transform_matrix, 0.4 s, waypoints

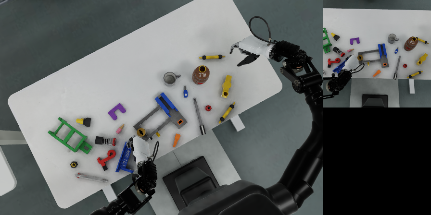R 487 -374 204, -4 82 -57, 100 -2 -9, 51, tips -68 123 183, -64 187 195, -65 125 143, -84 131 131, -103 137 120. L 360 179 33, 3 31 -95, 70 -68 -20, 22, tips 38 115 195, 42 171 209, 45 124 155, 66 127 146, 87 134 139. Camera 343 54 1395, 9 -5 -99, -48 -88 0
right matrix: 0.086 0.996 -0.040 0.487 0.575 -0.017 0.818 -0.374 0.813 -0.093 -0.574 0.204; gripper: 0.051; thumb: -0.068 0.123 0.183; index: -0.064 0.187 0.195; middle: -0.065 0.125 0.143; ring: -0.084 0.131 0.131; little: -0.103 0.137 0.120
left matrix: 0.709 0.704 0.034 0.360 0.663 -0.682 0.308 0.179 0.240 -0.196 -0.951 0.033; gripper: 0.022; thumb: 0.038 0.115 0.195; index: 0.042 0.171 0.209; middle: 0.045 0.124 0.155; ring: 0.066 0.127 0.146; little: 0.087 0.134 0.139

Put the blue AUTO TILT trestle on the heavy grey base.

right matrix: 0.086 0.995 -0.041 0.487 0.576 -0.016 0.817 -0.374 0.813 -0.094 -0.575 0.204; gripper: 0.050
left matrix: 0.712 0.702 0.029 0.367 0.663 -0.684 0.305 0.186 0.234 -0.198 -0.952 0.012; gripper: 0.000; thumb: 0.038 0.119 0.194; index: 0.042 0.164 0.208
